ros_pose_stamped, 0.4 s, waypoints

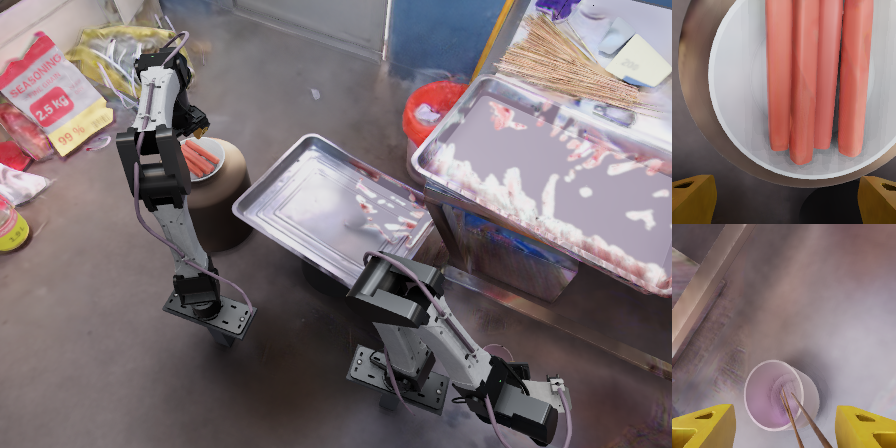R 63 -475 265, 57 -49 -66, -82 -42 -40, 39. L 312 421 401, 5 16 -99, 95 -31 0, 60. Camera -292 -201 1208, 52 20 -83, 35 -94 0
right_pose: {position: {x: 0.0634, y: -0.4750, z: 0.2653}, orientation: {x: 0.734, y: -0.540, z: 0.410, w: 0.030}}
right_gripper: {position: 0.0394}
left_pose: {position: {x: 0.3120, y: 0.4207, z: 0.4012}, orientation: {x: -0.805, y: -0.587, z: -0.069, w: 0.050}}
left_gripper: {position: 0.0599}

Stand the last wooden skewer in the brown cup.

right_pose: {position: {x: 0.0593, y: -0.4706, z: 0.2885}, orientation: {x: 0.735, y: -0.547, z: 0.399, w: 0.021}}
right_gripper: {position: 0.0509}
left_pose: {position: {x: 0.3121, y: 0.4207, z: 0.4013}, orientation: {x: -0.806, y: -0.586, z: -0.069, w: 0.050}}
left_gripper: {position: 0.0600}
